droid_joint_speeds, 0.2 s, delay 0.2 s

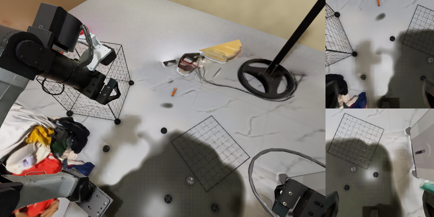R joints -13 77 98 -84 -6 -11, 275 -273 515, 46 1 -89, 1 -100 -1, 98. L joints 12 77 98 -84 7 11, 275 271 517, 47 -2 -88, -1 -100 2, 98. Camera 113 -39 897, 44 29 -85, 55 -84 0

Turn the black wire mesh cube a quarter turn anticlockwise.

[0.00, 0.00, 0.00, 0.00, 0.00, 0.00, 0.00, 0.33, 0.11, -0.06, 0.08, 0.25, 0.16, 0.59]
